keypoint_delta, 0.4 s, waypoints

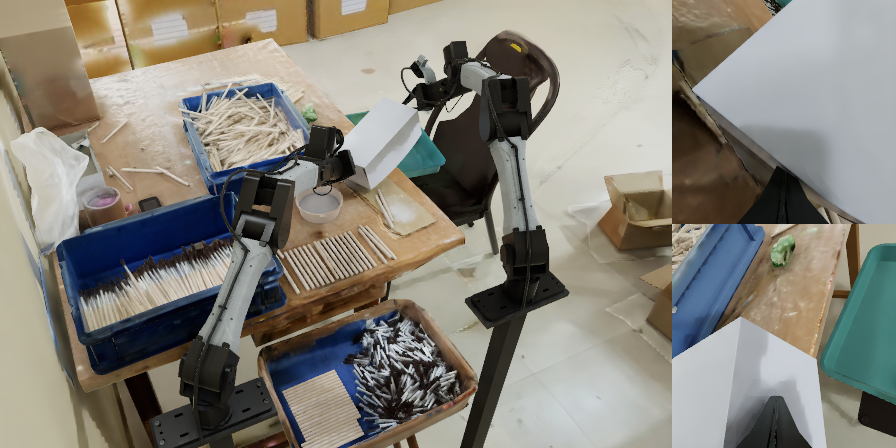R 184 826 1399, -75 57 33, 60 39 70, 0. L 24 899 1217, 40 53 75, 87 -47 -13, 0. Camera 981, 0 67 74, 100 0 0

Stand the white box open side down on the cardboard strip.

R487550495496505470494509468 L492479510501477514502477516
